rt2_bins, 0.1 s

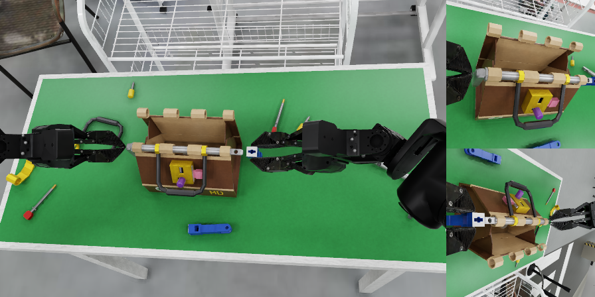R 472 -113 186, 14 86 -49, 96 0 27, 19. L 479 172 181, 36 -50 -79, -92 -3 -40, 0. Camera 157 -198 915, 40 19 -90, 10 -98 -16

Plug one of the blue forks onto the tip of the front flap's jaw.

0 128 128 127 128 128 128 255 128 128 128 128 128 128 255
